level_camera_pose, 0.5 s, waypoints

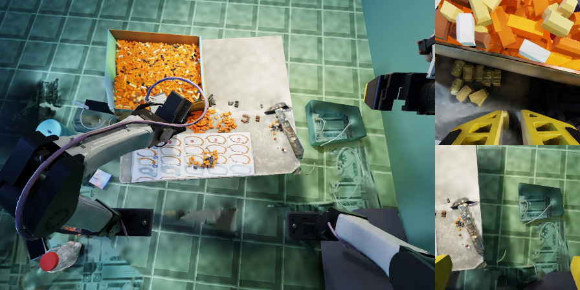R 353 407 211, 1 87 49, 100 0 -3, 94. L -172 707 258, -15 90 42, 93 -2 37, 14. Camera 725, -1 97 25, 100 1 0
R588602303501587549600500497094 L457677315485590542593498537014

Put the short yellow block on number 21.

L456675313484590541593500537020
